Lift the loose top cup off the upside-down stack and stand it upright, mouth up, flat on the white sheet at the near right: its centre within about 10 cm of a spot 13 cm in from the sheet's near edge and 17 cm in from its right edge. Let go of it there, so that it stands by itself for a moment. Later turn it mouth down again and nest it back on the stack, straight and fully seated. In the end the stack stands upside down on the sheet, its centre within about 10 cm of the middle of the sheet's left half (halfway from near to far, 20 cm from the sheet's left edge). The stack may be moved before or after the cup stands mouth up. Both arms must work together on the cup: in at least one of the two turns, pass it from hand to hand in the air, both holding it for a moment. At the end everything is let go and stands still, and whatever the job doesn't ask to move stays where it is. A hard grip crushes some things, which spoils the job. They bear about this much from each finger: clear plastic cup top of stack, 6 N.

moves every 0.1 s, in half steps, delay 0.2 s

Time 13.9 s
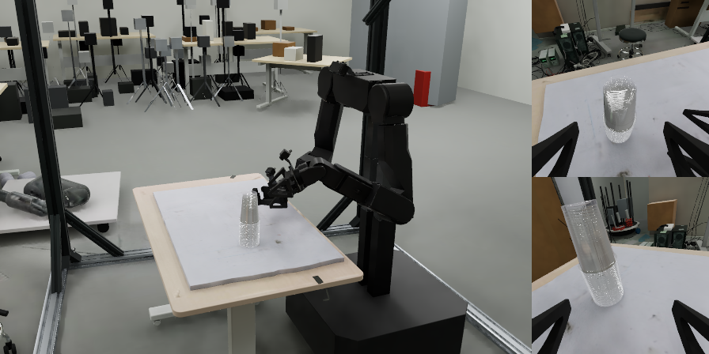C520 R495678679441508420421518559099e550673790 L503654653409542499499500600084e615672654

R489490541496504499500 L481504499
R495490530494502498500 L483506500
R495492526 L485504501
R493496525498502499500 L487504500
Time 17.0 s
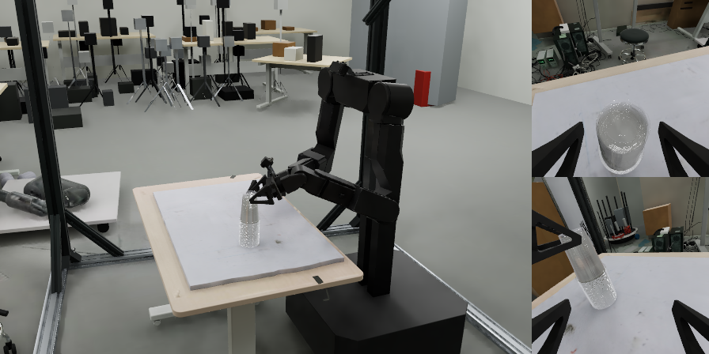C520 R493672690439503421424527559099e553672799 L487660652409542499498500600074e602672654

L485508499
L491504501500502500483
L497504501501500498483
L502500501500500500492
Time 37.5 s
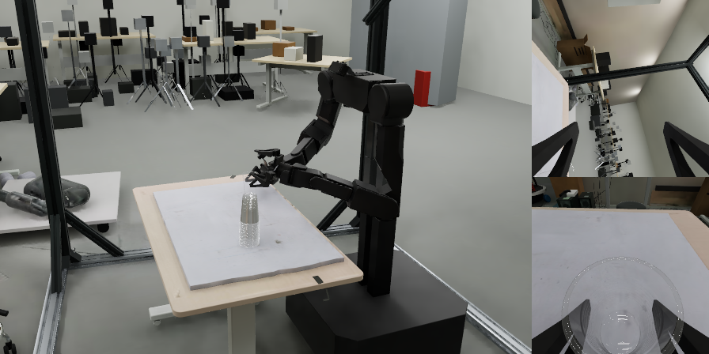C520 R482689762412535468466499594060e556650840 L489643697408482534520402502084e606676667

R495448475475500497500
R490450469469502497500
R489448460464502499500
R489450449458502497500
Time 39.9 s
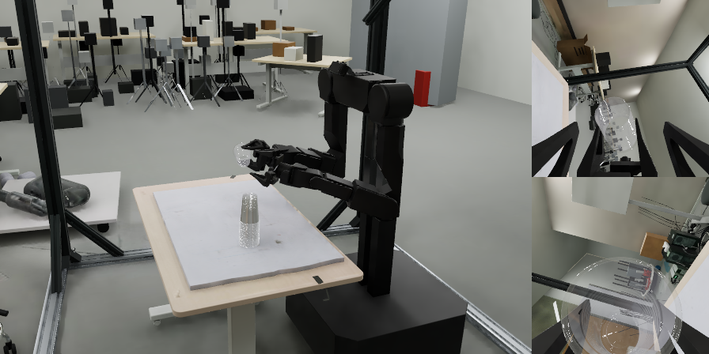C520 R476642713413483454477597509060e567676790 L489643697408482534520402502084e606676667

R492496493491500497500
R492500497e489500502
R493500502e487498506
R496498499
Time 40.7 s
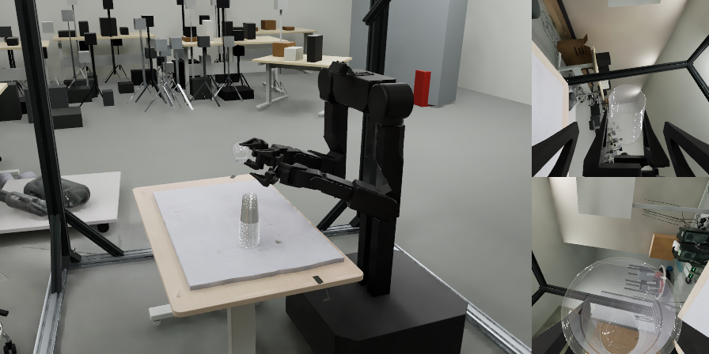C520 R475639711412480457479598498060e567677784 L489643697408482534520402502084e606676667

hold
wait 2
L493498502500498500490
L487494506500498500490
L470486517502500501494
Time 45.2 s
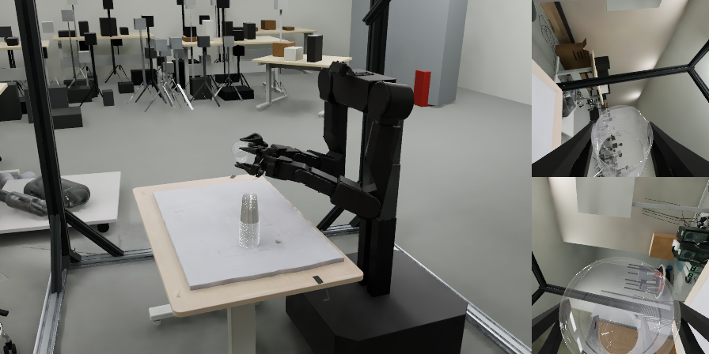C520 R475640710412480457479598498099e566677784 L476639703407481531520402502052e590674667

hold
R506500502
R513502505
R534508517 L500500500
R555514525 L499500497
R564512528509498505500e544492559 L501498485488500498500e495492466
R561504525515496512500e531488565 L503496475478500496500e493488450
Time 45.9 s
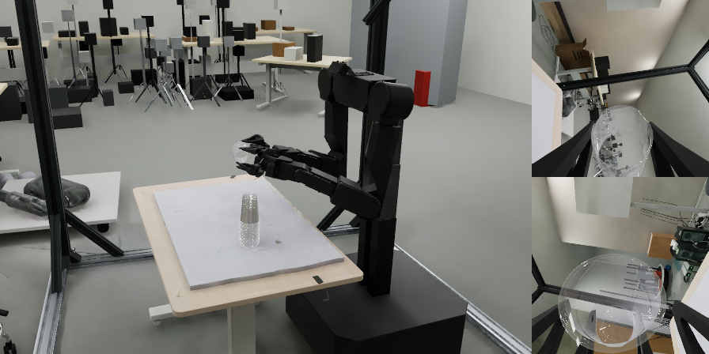C520 R476641711412481457480598499099e568677785 L476639703407481531520402502052e590674667

R548496520523492517500 L508484460467500498500
R539498515529490519500 L511480459462498499500
R534496511529490519500 L512476457462498499500
R532498512529490519500 L512478457462500499500
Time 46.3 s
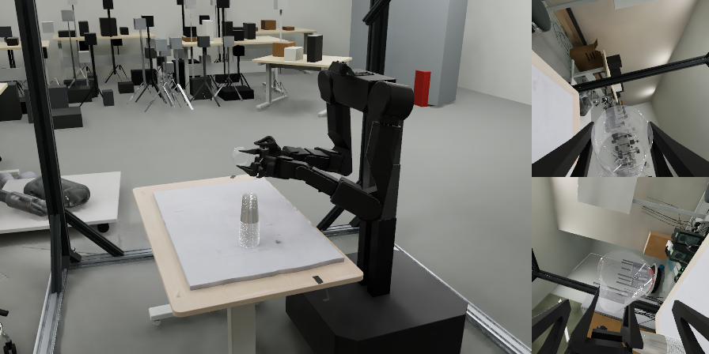C520 R488644717414481452473596511099e574674799 L476640697406492533515403519052e589671657

R530496507519492513500 L511478459462500499500
R521496506512496509500e506492524 L512482457460500498500
R515494501507498505500 L511480459460500498500
R511494500 L511482459461500496500
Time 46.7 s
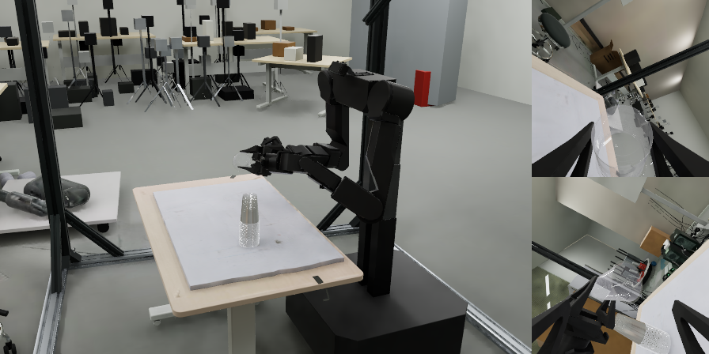C520 R492645719419481444462589525099e572671808 L477639689405503533511410542052e587666645

R507494498 L511480459461500496500
R507494498 L511482459460500498500
R507494498 L511482459460500498500e492456448
R504496500 L511486459461500496500e492456452
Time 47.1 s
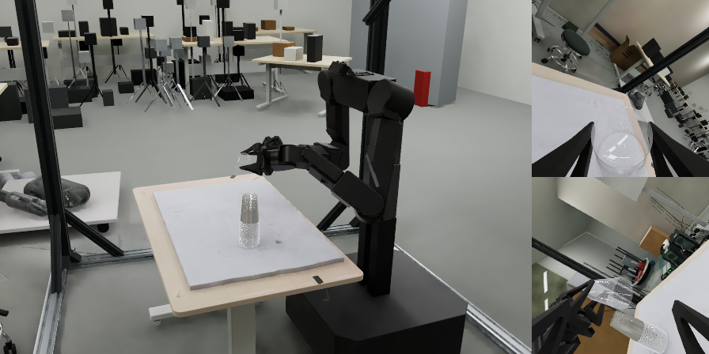C520 R493645719420482443461588527099e573671809 L479637679406518529507427569052e584657630

L509486463463500495500
L511486459461498496500
L510488457461500496500
L512494457462500494500
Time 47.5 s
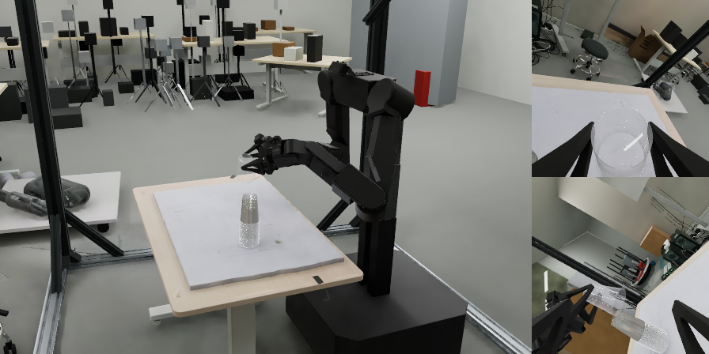C520 R493644719420481443460588527099e573671809 L481635670407530521503450586052e583647620

L510496455463498497500
L509498463467500496500
L508500473476500495500
L506498479482500498500
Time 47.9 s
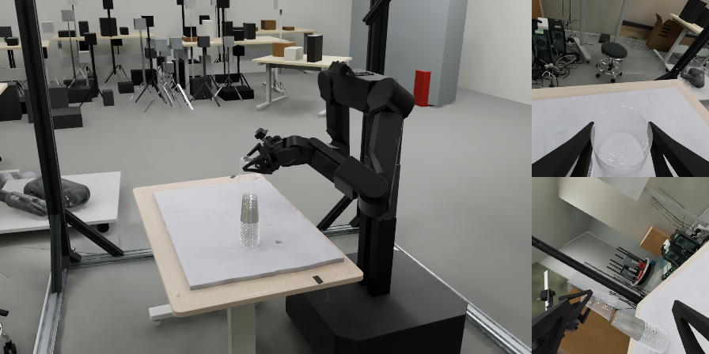C520 R493644719420481443460587527099e573671809 L483635661408537511501474597052e582636611

L505498481483500500500
L505500481484500498500
L504500482486498497500
L502496484487498500500
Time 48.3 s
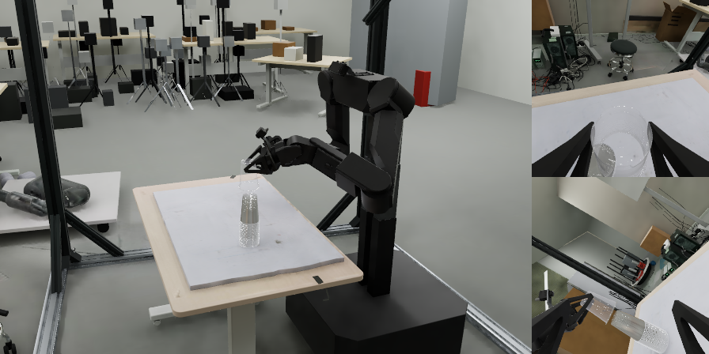C520 R493644719420481443460587527099e573671809 L484635657409541505500488599052e583631607

L501498485487500500500
L502500482487500500500
L501500485492498499500e506498496
L501500492
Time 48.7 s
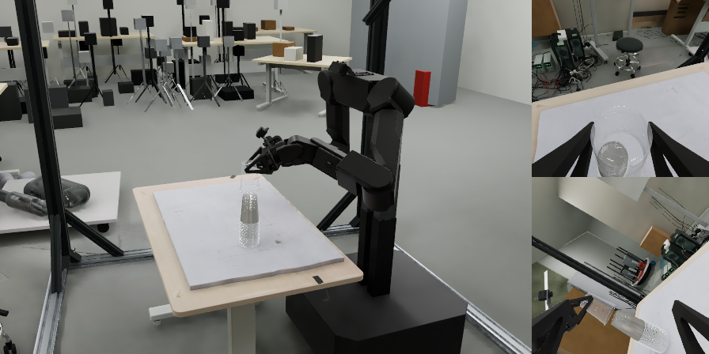C520 R493644719420481443460587527099e573671809 L484635654409542502500495600052e583628605

L499500497
hold
hold
L496504499
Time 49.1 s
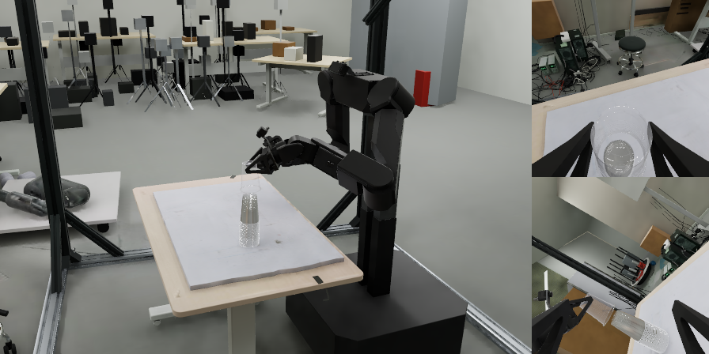C520 R493644719420481443460587527099e573671809 L485635653409542500500500600052e584627605

L495506496
L494522493
L493540491
L497564490
L498572495
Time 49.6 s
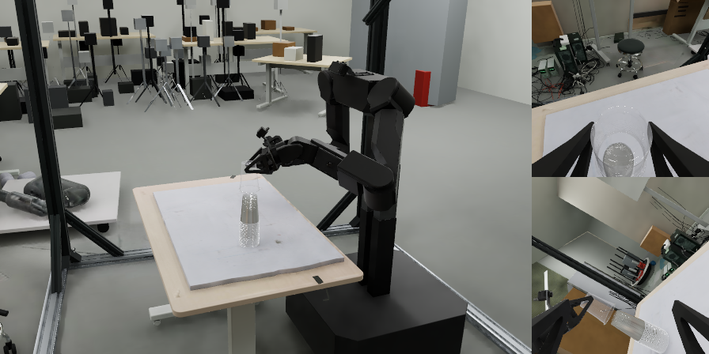C520 R493644719420481443460587527099e573671809 L484636653409541501501500600052e584628605

L500578500
L498572499
L502558501
L502552501
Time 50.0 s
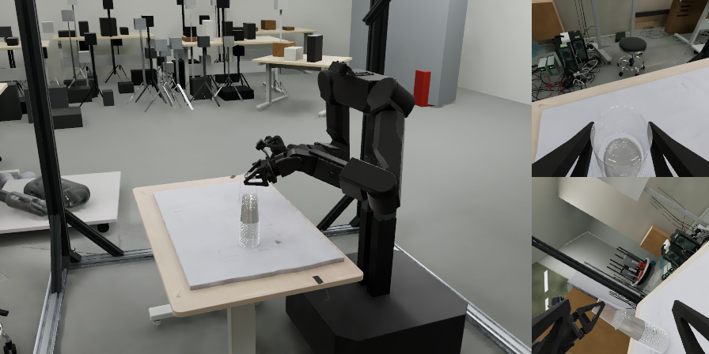C520 R493644719420481443460587527099e573671809 L483646652408540500499499600052e587632606

L501544503
L501546503
L502540505
L503530503
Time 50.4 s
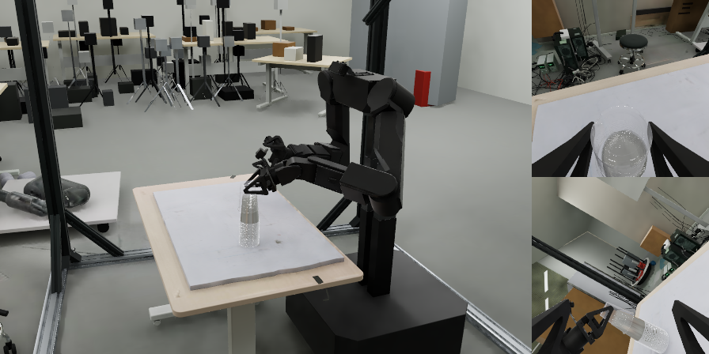C520 R493644719420481443460587527099e573671809 L483652651408540499499499600052e588634608

L503526503
L501528503
L501532503e507520511
L503532503e507518511
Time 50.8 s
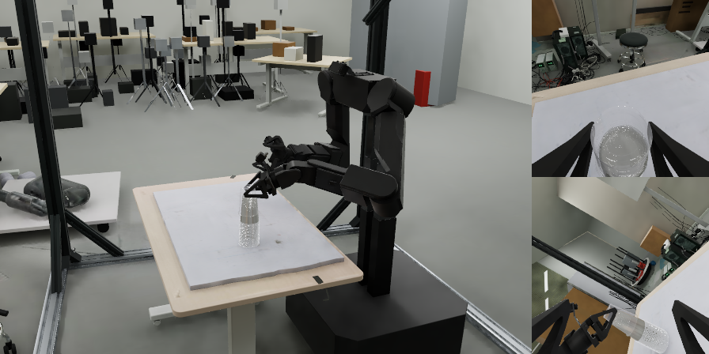C520 R493644719420481443460587527099e573671809 L483655651408540500499499600052e589635608

L501526503
L500514496
L499512497
L501512498
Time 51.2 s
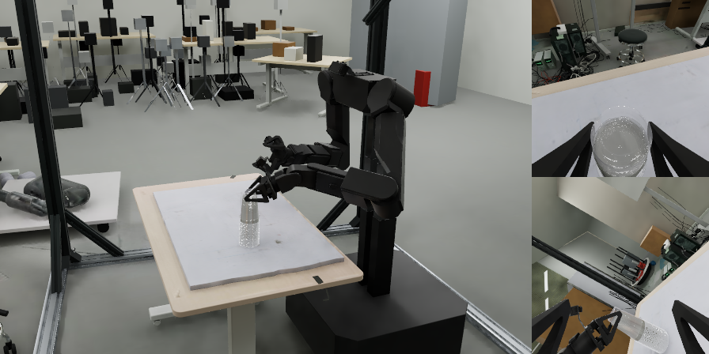C520 R493644719420481443460587527099e573671809 L484659652409542500500500600052e589637609

L500510500
L500510500
L500510500
L500510500
L500506500
hold
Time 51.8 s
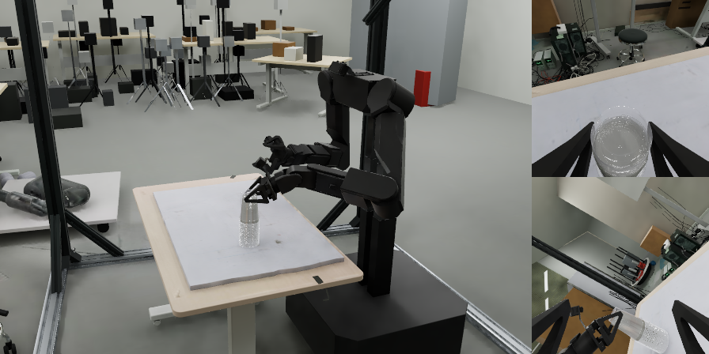C520 R493644719420481443460587527099e573671809 L484660652409542500500500600052e589637610

hold
L500500500500500500539
L500502500500500500539
L501500498500500500526
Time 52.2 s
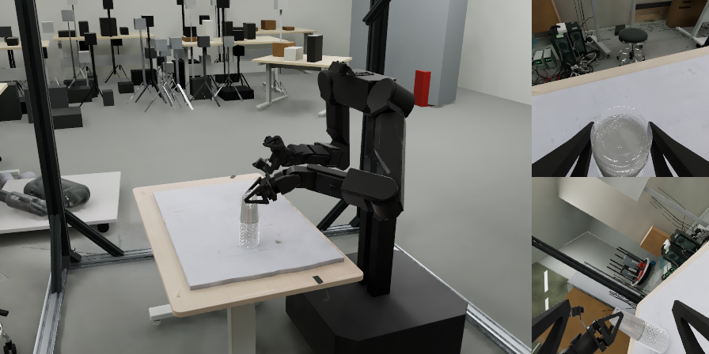C520 R493644719420481443460587527099e573671809 L484661652409542500500499600058e589638610

L501500498500500500507
hold
hold
hold
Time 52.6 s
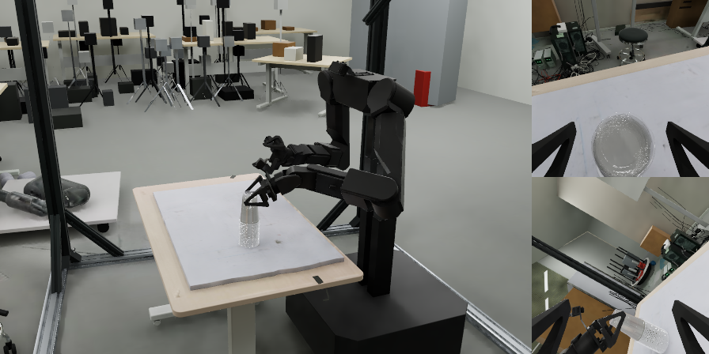C520 R493644719420481443460587527099e573671809 L484661652409542500499499600089e590638610

L503498499
L503496499
L517484500
L532472501
L552454502
L564440505
L565434509499504504500
L562438510499504504500
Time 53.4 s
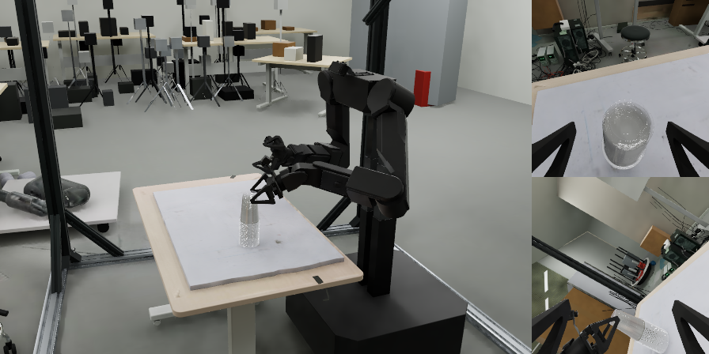C520 R493644719420481443460587527099e573671809 L489658651410544498498499600089e593636608

L545450512500504504500
L533464510
L516480508
L509488505
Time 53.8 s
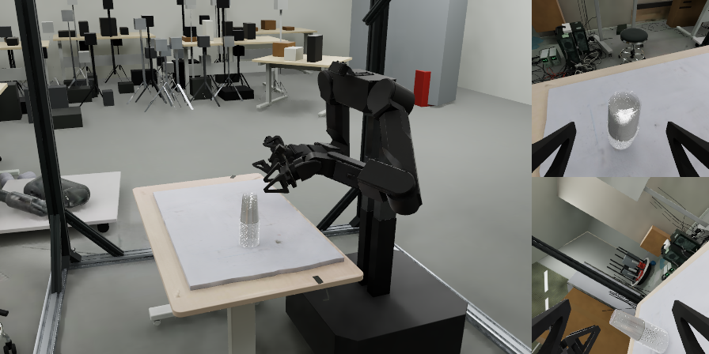C520 R493644719420481443460587527099e573671809 L500649651410543499498499600089e600631604

L506492502
L504492501
L504492501
L504492501
L504494501
L502496501
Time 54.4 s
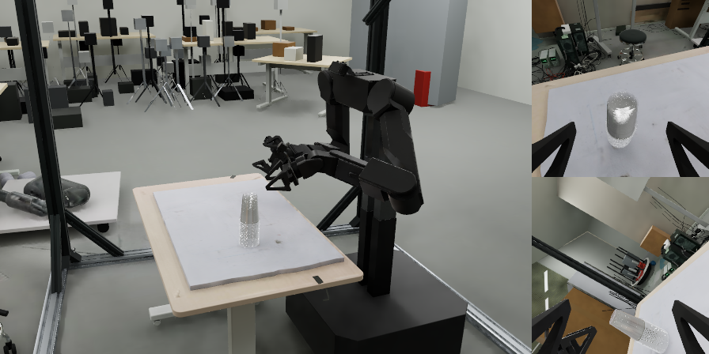C520 R493644719420481443460587527099e573671809 L501647652410543500499499600089e601630603

hold
hold
hold
hold
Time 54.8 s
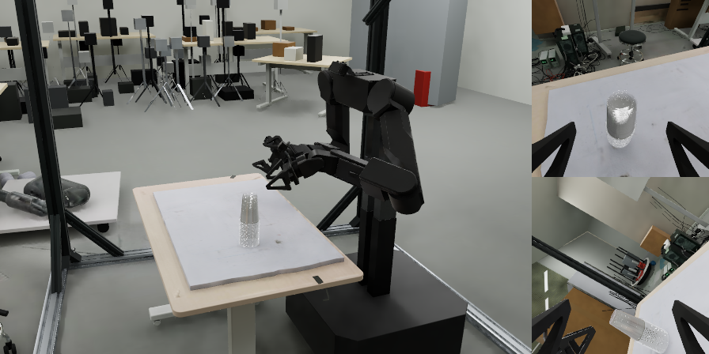C520 R493644719420481443460587527099e573671809 L501647652409542500499499600089e601630603

hold
hold
hold
hold
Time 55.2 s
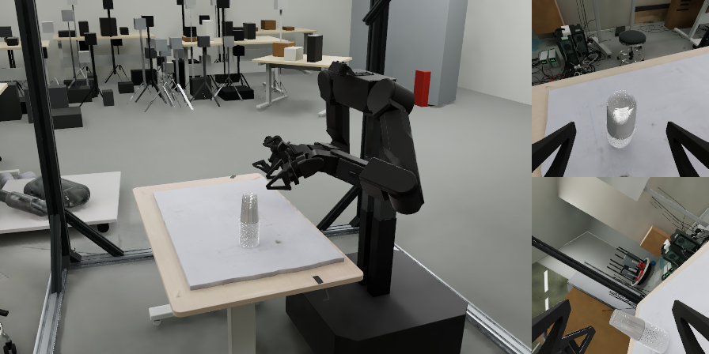C520 R493644719420481443460587527099e573671809 L501646652409542500499499600089e601630603

hold
hold
hold
hold
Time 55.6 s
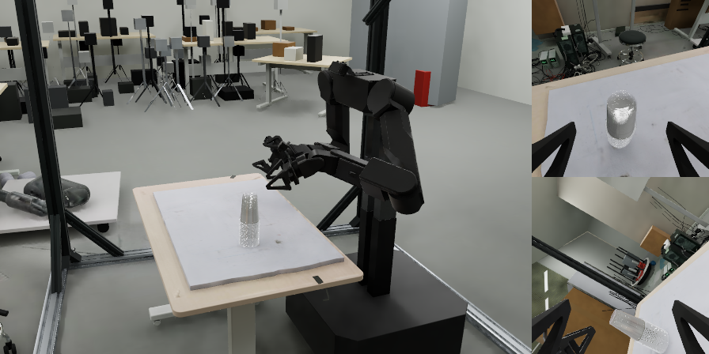C520 R493644719420481443460587527099e573671809 L501646652409542500499499600089e601630603

hold
hold
hold
hold
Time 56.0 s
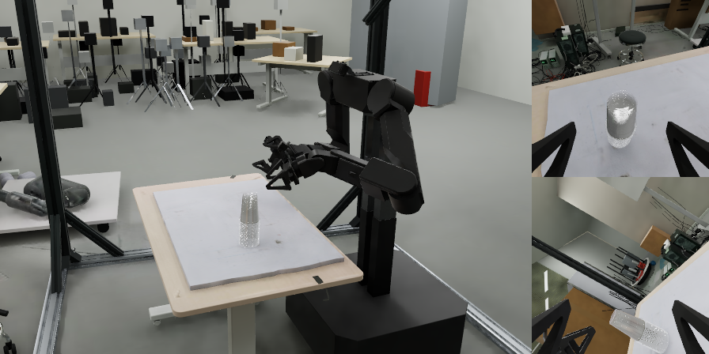C520 R493644719420481443460587527099e573671809 L501646652409542500499499600089e601630603

done
